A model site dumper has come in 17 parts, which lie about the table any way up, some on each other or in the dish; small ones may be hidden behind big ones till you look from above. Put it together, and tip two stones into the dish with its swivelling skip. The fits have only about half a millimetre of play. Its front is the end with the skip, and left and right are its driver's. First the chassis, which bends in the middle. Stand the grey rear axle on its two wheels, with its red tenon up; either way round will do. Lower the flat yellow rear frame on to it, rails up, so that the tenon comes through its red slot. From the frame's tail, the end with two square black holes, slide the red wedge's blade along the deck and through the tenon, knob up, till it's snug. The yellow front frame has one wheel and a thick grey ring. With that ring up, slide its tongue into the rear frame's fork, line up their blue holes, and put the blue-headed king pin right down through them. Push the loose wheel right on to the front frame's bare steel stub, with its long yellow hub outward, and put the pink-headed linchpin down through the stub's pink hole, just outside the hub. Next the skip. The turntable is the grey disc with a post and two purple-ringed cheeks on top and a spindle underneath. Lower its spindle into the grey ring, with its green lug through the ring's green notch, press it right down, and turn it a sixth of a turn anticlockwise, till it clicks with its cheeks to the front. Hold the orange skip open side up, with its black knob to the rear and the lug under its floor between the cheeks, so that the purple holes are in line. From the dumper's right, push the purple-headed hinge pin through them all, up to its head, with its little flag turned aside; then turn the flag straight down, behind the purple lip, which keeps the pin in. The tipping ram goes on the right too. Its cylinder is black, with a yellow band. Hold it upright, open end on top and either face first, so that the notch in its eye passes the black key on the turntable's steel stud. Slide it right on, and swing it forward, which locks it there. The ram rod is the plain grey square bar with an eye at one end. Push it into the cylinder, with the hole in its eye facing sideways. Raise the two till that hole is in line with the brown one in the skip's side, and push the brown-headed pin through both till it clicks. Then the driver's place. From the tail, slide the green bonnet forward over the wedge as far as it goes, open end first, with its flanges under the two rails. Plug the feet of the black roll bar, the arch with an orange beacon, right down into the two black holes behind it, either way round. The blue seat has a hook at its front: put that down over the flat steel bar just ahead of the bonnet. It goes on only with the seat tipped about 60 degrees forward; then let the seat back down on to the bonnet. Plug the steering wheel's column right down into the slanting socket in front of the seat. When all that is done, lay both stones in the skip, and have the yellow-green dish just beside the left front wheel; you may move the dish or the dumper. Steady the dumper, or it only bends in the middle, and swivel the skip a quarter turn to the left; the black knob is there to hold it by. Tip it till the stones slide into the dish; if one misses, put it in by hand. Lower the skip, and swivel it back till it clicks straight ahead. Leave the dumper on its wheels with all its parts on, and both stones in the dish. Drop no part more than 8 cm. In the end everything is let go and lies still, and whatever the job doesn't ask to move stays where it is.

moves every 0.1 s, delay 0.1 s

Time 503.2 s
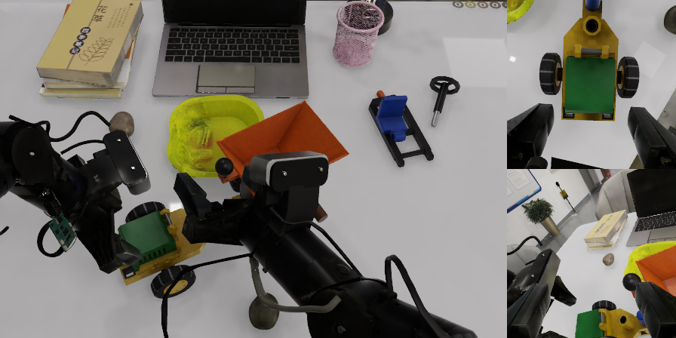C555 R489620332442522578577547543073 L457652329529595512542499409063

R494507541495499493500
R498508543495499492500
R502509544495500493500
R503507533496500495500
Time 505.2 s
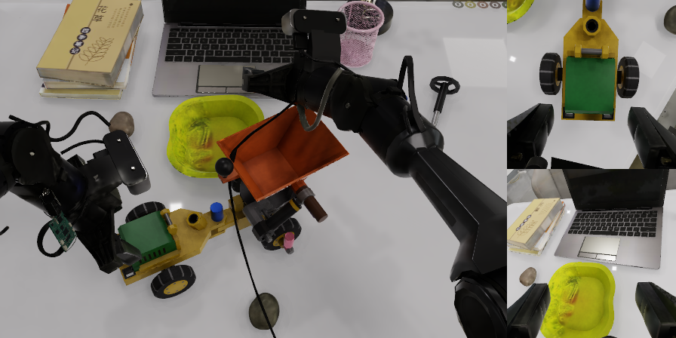C555 R510633385460554574591529528073 L457652329529595512542499409063

R533503520495504498500
R536503521495504497500
R539503520495504497500
R540503518495504498500
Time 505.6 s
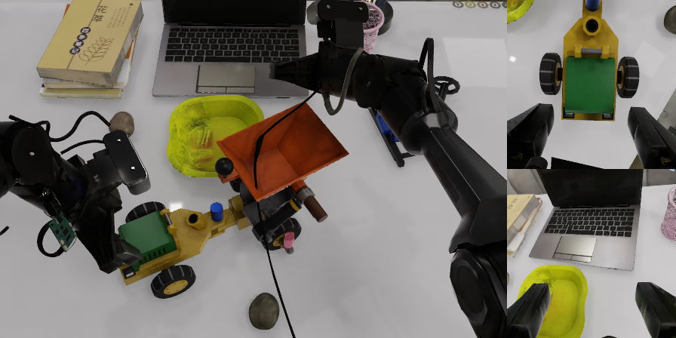C555 R520638392466560572594525524073 L457652329529595512542499409063

R540503517495505498500
R527498510496503499500
R527501507496503499500
R530504505496504499500
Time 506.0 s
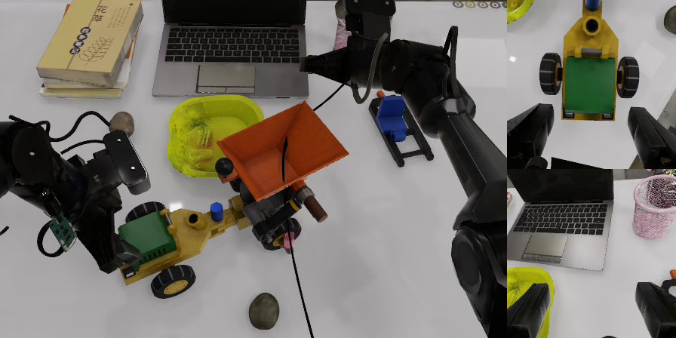C555 R532642397472566570596522519073 L457652329529595512542499409063

R535507506496505499500
R537513504497505499500
R536516501497504499500
R533518498498504499500
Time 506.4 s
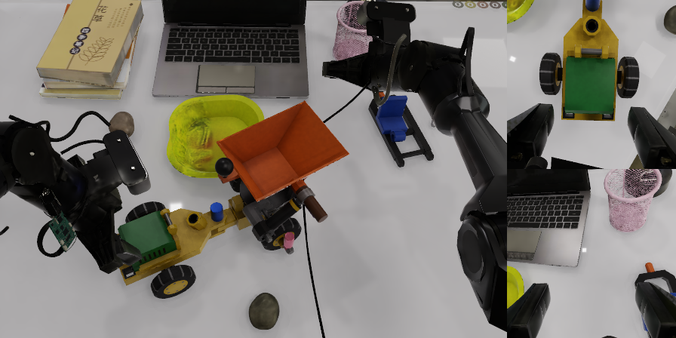C555 R543649399477570568597519513073 L457652329529595512542499409063

R531520496498505500500
R528518496498505500500
R525514496499504501500
R517505497500503502500
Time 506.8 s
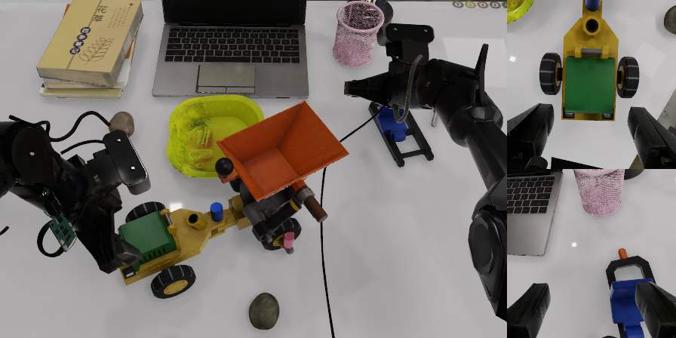C555 R553659398483573566599515509073 L457652329529595512542499409063

R514502497500503502500
R511501497500503502500
R511501496500503502500
R510501496499503502500
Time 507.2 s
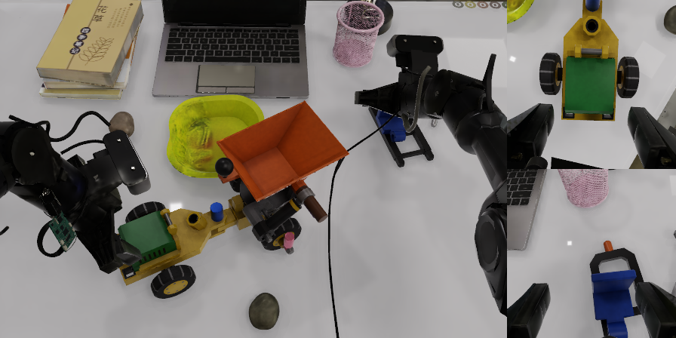C555 R557663397485574565599513508073 L457652329529595512542499409063

R509499497499503503500
R507497498500503503500
R507496498500503503500
R507497497500503503500
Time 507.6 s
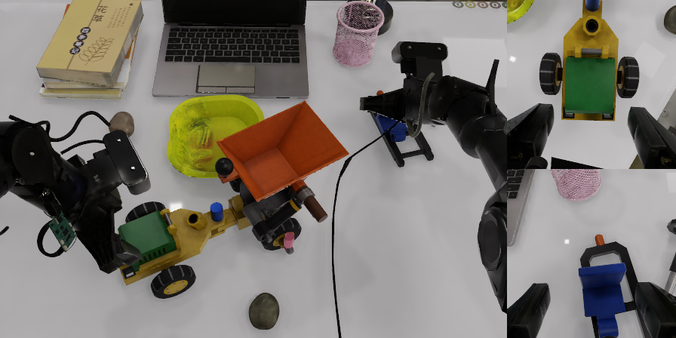C555 R560666397487575565599512506073 L457652329529595512542499409063

R507498497500502503500
R506496498500502503500
R503493499500502503500
R502492499500502503500
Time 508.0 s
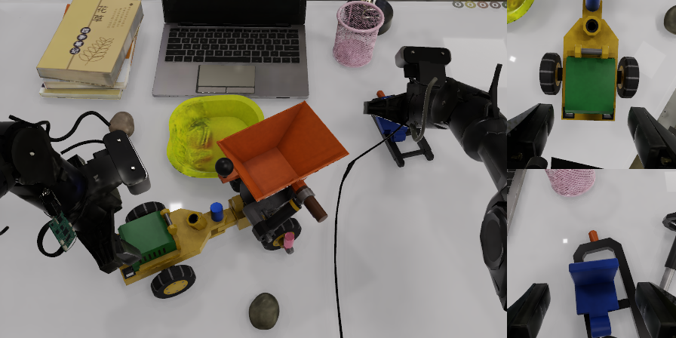C555 R562667396488575565599512506073 L457652329529595512542499409063

R501491499500502503500
R501491499500502503500
R501491499500502503500
R501492499500502503500
R500492499
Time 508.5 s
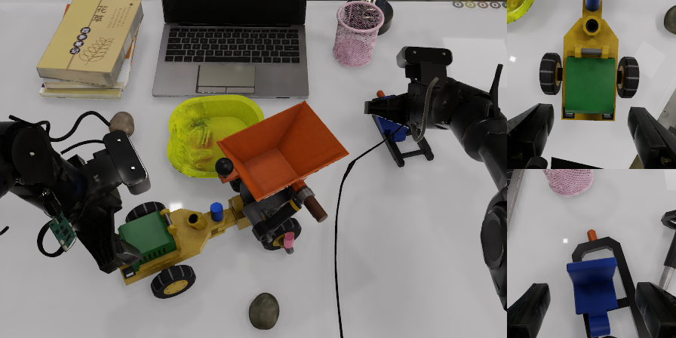C555 R562668396488576564599513504073 L457652329529595512542499409063

R499492500
R499492501
R499495501
R500498500
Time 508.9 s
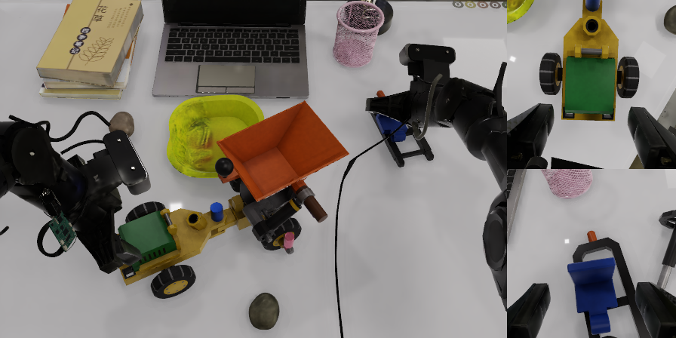C555 R562666396487575564599514503073 L457652329529595512542499409063

hold
hold
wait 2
R500503502500497499500
R500505505501494498500
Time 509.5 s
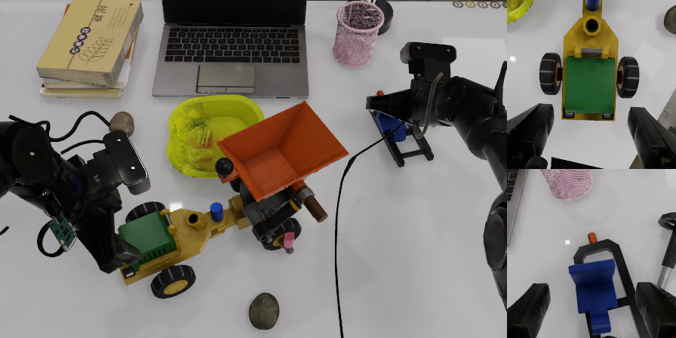C555 R562665396487575565599515503073 L457652329529595512542499409063

R499510509501490497500
R499517513500487496500
R497521513499490497500
R496522512498493499500
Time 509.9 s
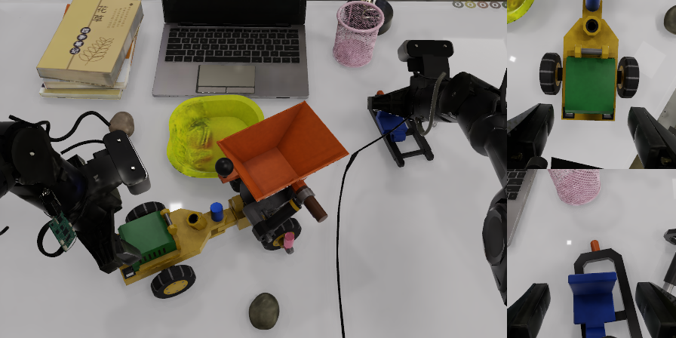C555 R562666399483574565598511513073 L457652329529595512542499409063

R496517508498497500500
R496513505
R497508502
R497505501
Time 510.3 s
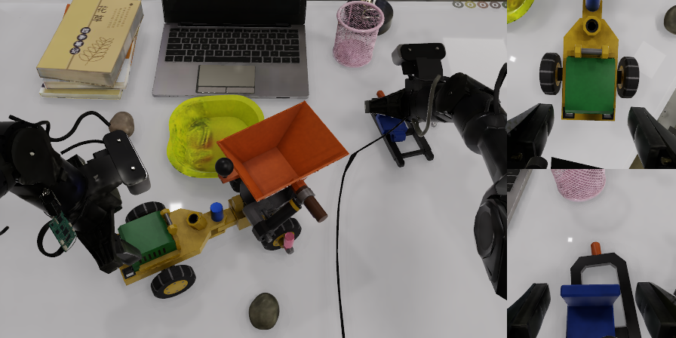C555 R562671402481574564598511517073 L457652329529595512542499409063

R497505500499499500460
R497505499499499500460
R497505499499499500460
R497505499499499500460
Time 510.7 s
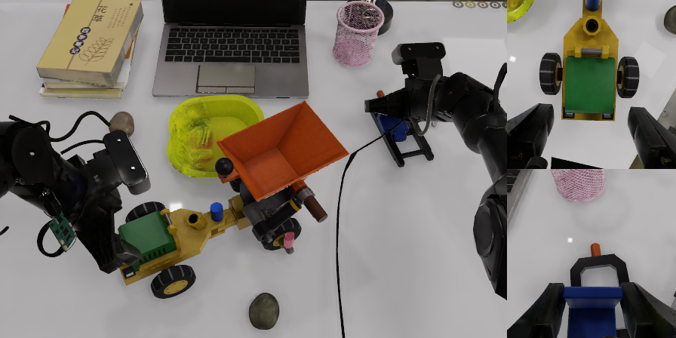C555 R562671402481574564598511517046 L457652329529595512542499409063

R497505499499499500460
R497505499499499500460
R497504499
R497504499
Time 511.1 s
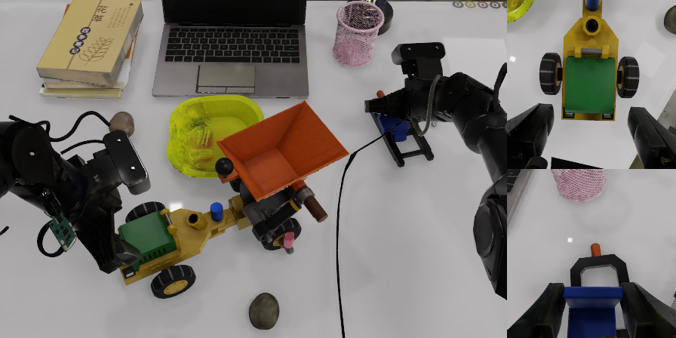C555 R562671402481574564598510517046 L457652329529595512542499409063

R498495499
R499485499
R499478498
R500471499
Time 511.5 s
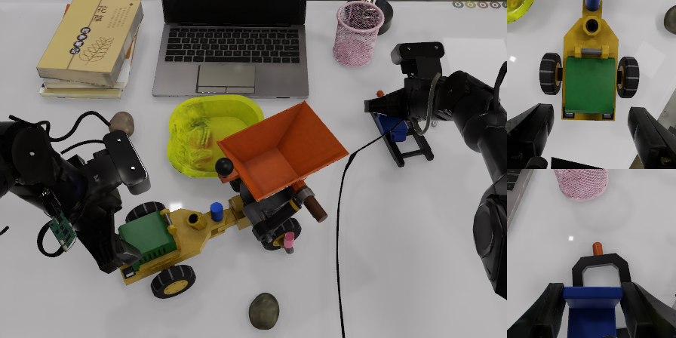C555 R561670402480575563598511518046 L457652329529595512542499409063

R501473501
R502475502
R502480502503501500490
R502483502503501500490
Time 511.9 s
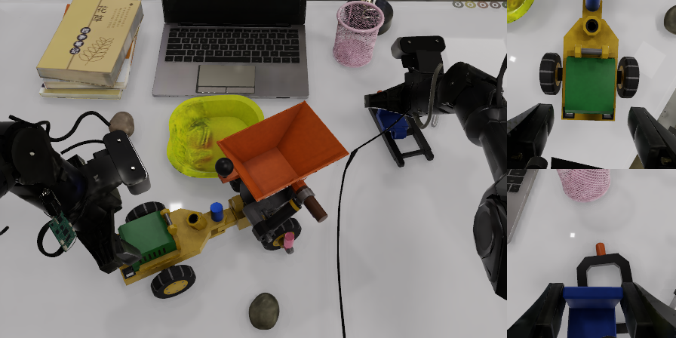C555 R561668401479577561598512518046 L457652329529595512542499409063

R502483502503501499490
R502485502503501499490
R501489502
R500495501
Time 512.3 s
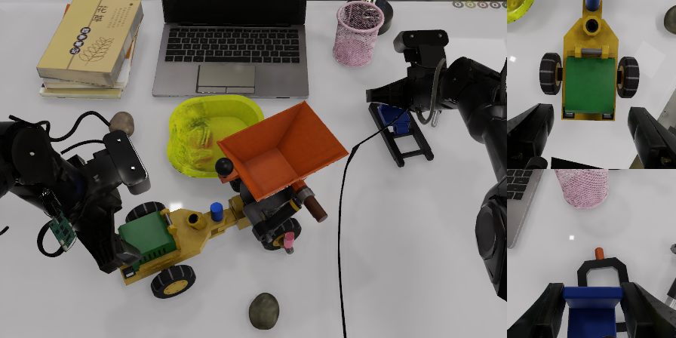C555 R561664402480576563598511517046 L457652329529595512542499409063

hold
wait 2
R503501496499498499490
R507502492498496498490
R516502482497491496490
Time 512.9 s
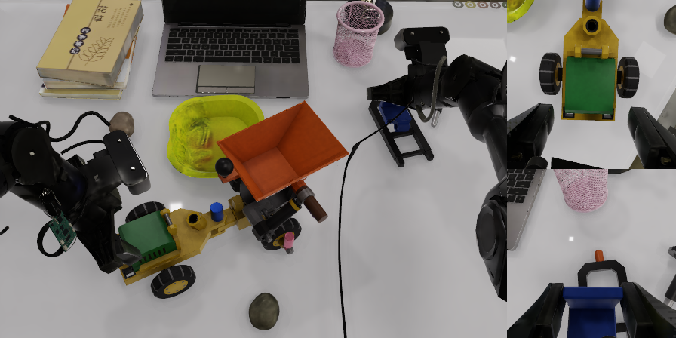C555 R561663402480575563598510518046 L457652329529595512542499409063

R524503474495489496490
R528503466494486496490
R528503462494484496490
R518504472495487498490
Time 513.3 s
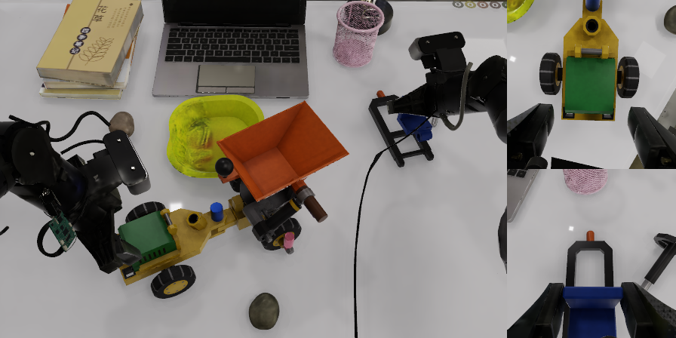C555 R568662394477579557595505530046 L457652329529595512542499409063

R514506472496486499490
R513508468496485500490
R513513463496482501490
R513517462497482502490
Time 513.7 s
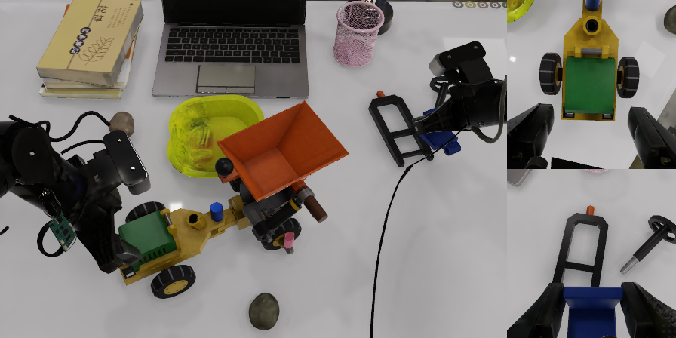C555 R575661386472581552589502545046 L457652329529595512542499409063

R509519464498483503490
R504520466499485504490
R499516475499489505490
R497515478499490506490
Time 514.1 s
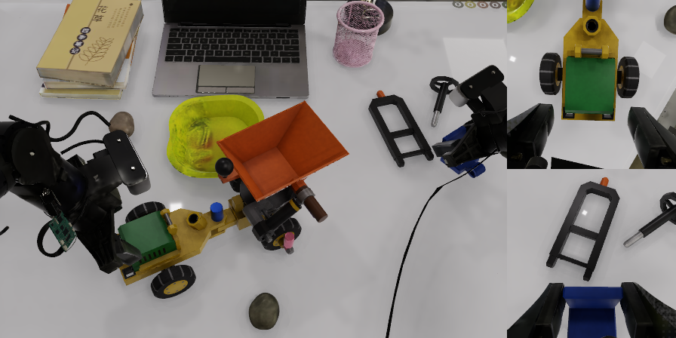C555 R580664376466581548580498559046 L457652329529595512542499409063

R496514479499491507490
R496514478498491507490
R494512482497494508490
R492511484497494508490
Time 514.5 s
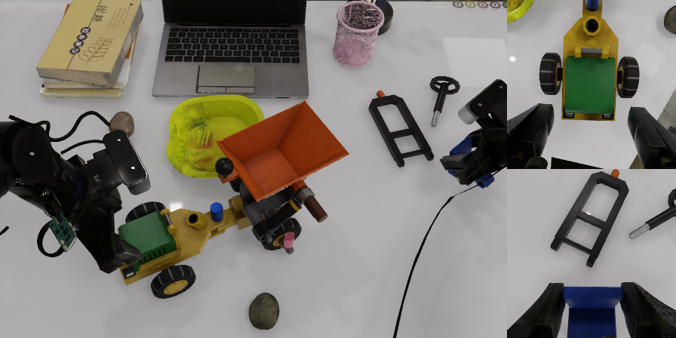C555 R582666372463580547575495566046 L457652329529595512542499409063

R491511484498495508490
R491512483498494508490
R492512483498494509490
R492511484497495509490
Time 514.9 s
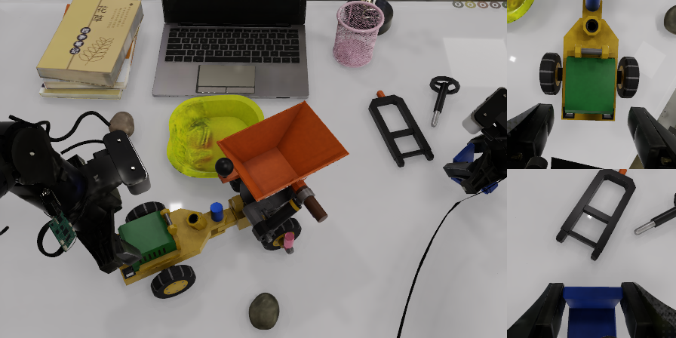C555 R583666369461579547572494569046 L457652329529595512542499409063

R491510484497495509490
R489509486497496509490
R488509488496497509490
R488509490496498509490
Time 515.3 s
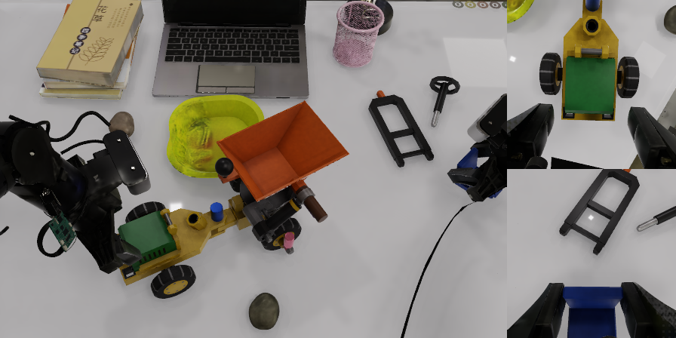C555 R584667368460578547570492571046 L457652329529595512542499409063

R488509490495498509490
R488509490495498509490
R488509491495499509490
R490508492496499508490
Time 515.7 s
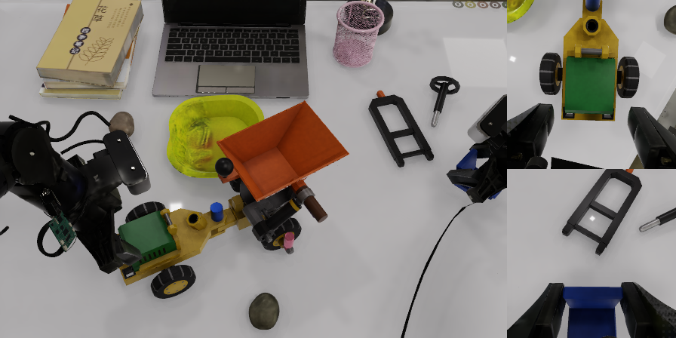C555 R583667367458578547569494572046 L457652329529595512542499409063

R493508494497499506490
R496507496498499503490
R498505498
R499502499
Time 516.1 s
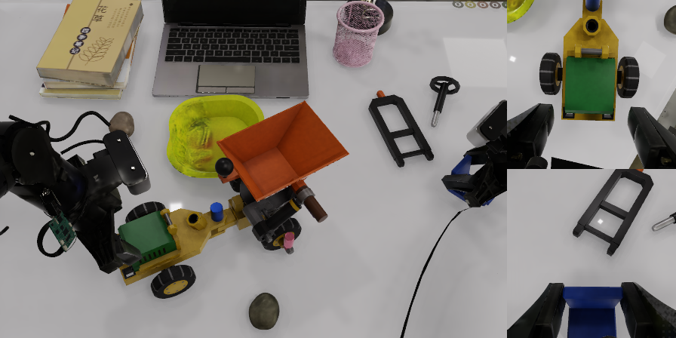C555 R581668365454577544569500572046 L457652329529595512542499409063

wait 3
R500504500
R500507500
R500507500
R501508501
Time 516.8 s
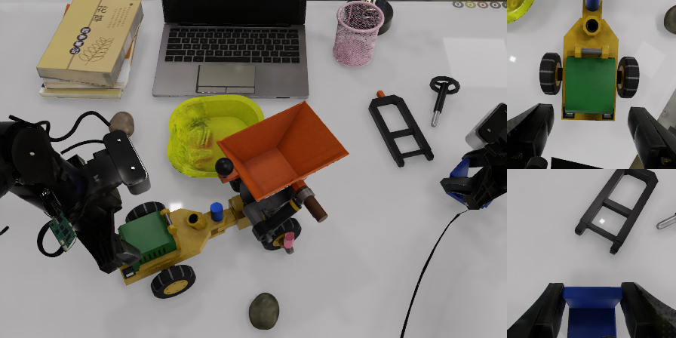C555 R580670365453577543568501573046 L457652329529595512542499409063

R502508502
R502508502
R502507502
R502506502
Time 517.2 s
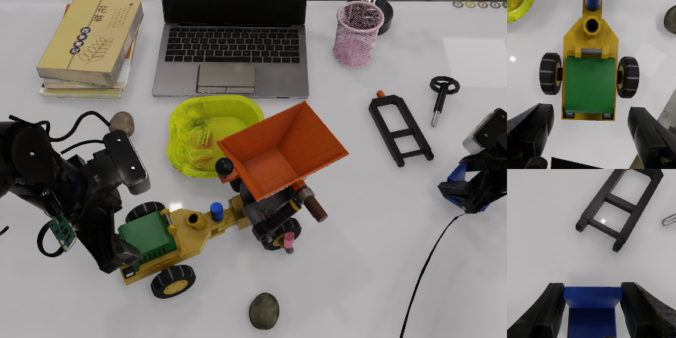C555 R580672365453577543568501573046 L457652329529595512542499409063

R502504502
R501502501
hold
hold
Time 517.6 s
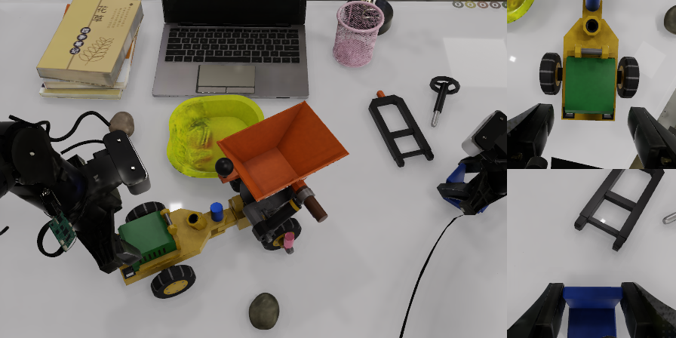C555 R580673365453577544568501573046 L457652329529595512542499409063

hold
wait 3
R501501500500501499516
R501501500500500499516
R500501500500500500514
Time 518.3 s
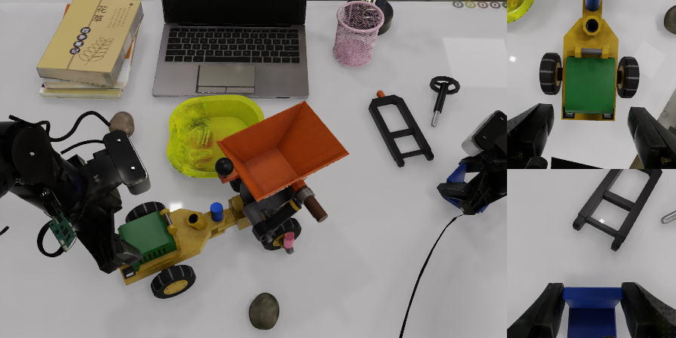C555 R581674365453577544569500572053 L457652329529595512542499409063

hold
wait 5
R499499500
R500499500
R503495498
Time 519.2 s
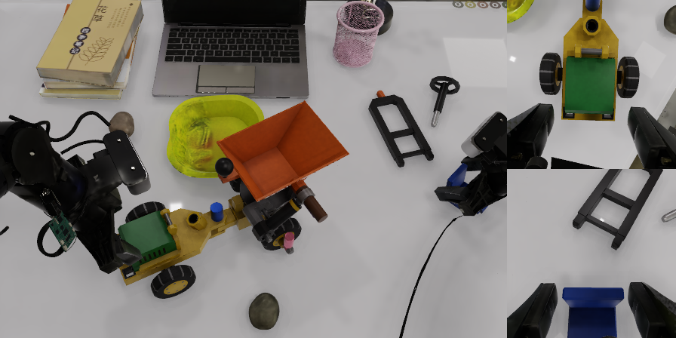C555 R581674365453577544569500572061 L457652329529595512542499409063

R505491496
R510484491
R515477488
R514477488
